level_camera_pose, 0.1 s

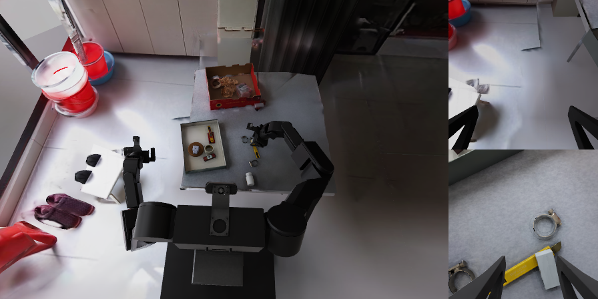R 169 1194 687, -49 86 12, 27 1 96, 54. L -394 1155 609, 0 62 78, 100 3 -2, 99. Camera 1255, 1 88 47, 100 -1 0
R542799422451586512527501596054 L402789402500562578600503498099

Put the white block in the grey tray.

R546797425452587513526500597053
